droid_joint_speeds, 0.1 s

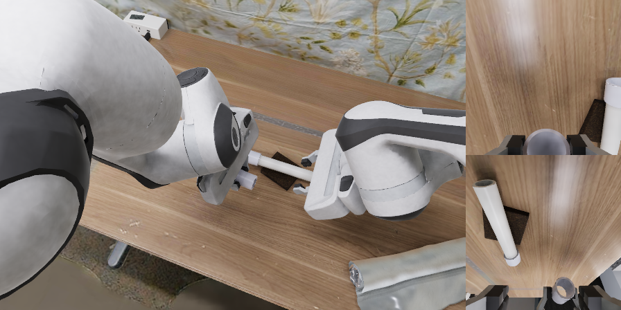R joints -37 38 53 -127 41 153 106, 529 -27 138, 0 73 -68, -100 0 1, 56. L joints -14 21 0 -132 -42 150 -15, 498 105 104, -3 -34 -94, 99 -12 1, 33. Camera 146 -5 773, 51 18 -84, 33 -94 0

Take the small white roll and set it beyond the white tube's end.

[0.02, 0.08, -0.01, 0.06, 0.01, 0.00, 0.01, 0.24, -0.18, 0.10, 0.01, 0.16, 0.02, 0.06, -0.34, 0.66]
